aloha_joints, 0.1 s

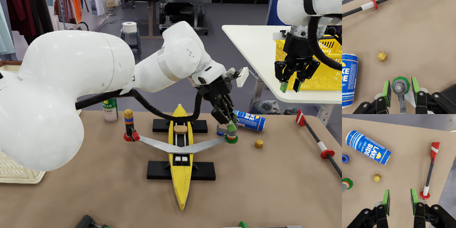R joints 4 18 -3 -89 1 107 -7, 654 -382 193, -1 0 -100, 17 -99 0, 41. L joints -38 51 2 -55 -40 114 87, 573 -198 106, -20 -57 -80, -95 32 1, 40. Camera -93 -8 585, 83 1 -56, 2 -100 2
[-0.664, 0.890, 0.028, -0.966, -0.700, 1.984, 1.520, 0.46, 0.077, 0.306, -0.052, -1.557, 0.022, 1.867, -0.123, 0.47]

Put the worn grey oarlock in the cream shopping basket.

[-0.662, 0.895, 0.024, -0.967, -0.705, 1.992, 1.528, 0.41, 0.077, 0.306, -0.052, -1.557, 0.022, 1.867, -0.123, 0.47]
